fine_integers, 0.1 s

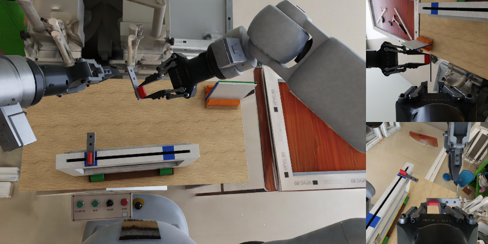R 370 3 500, -10 73 -67, 89 37 26, 24. L 384 68 543, 43 -58 -69, -11 73 -68, 20. Camera 142 9 1068, 27 -15 -95, 0 -99 16
36998,340,49965,-12701,-21379,-8550,2374,38429,6811,54298,-3666,25613,-9732,1969

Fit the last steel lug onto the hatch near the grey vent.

35834,-211,49349,-11528,-22840,-7966,0,36973,9290,53827,-3616,25608,-9748,2122
